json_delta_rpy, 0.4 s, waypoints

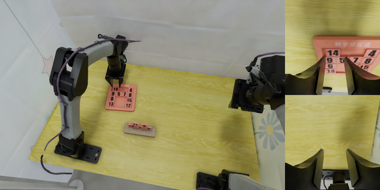R 264 -285 211, 46 3 -89, 2 -100 -2, 45. L 355 243 40, 1 3 -100, 12 -99 -2, 36. Camera -86 -3 781, 48 11 -87, 23 -97 0

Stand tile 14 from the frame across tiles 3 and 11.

{"right": {"position": {"x": -0.2, "y": -0.1, "z": 0.2}, "rotation": {"roll": 0.0, "pitch": 0.1, "yaw": 0.0}, "grip": 0.53}, "left": {"position": {"x": -3.5, "y": 1.8, "z": -11.6}, "rotation": {"roll": -1.1, "pitch": 1.5, "yaw": 0.5}, "grip": 0.41}}
